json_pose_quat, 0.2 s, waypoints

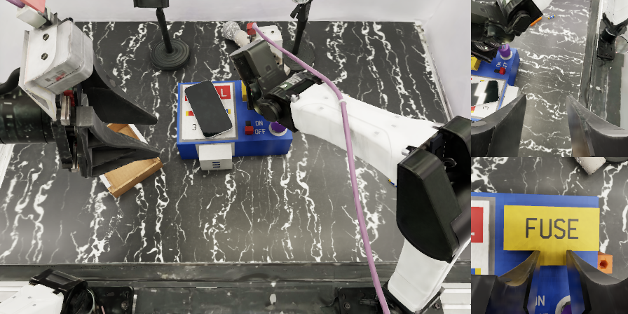R 436 -64 115, 76 -2 -65, 5 -99 9, 28. L 186 106 381, 18 -93 -31, -98 -20 3, 42. Camera -2 1 717, 42 0 -91, 0 -100 0
{"right": {"position": [0.436, -0.064, 0.115], "rotation": [0.030, 0.907, 0.042, 0.419], "gripper": 0.028}, "left": {"position": [0.186, 0.106, 0.381], "rotation": [0.383, 0.633, -0.504, 0.447], "gripper": 0.042}}

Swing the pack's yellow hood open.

{"right": {"position": [0.496, -0.069, 0.136], "rotation": [0.022, 0.860, 0.007, 0.509], "gripper": 0.024}, "left": {"rotation": [0.384, 0.630, -0.505, 0.448]}}
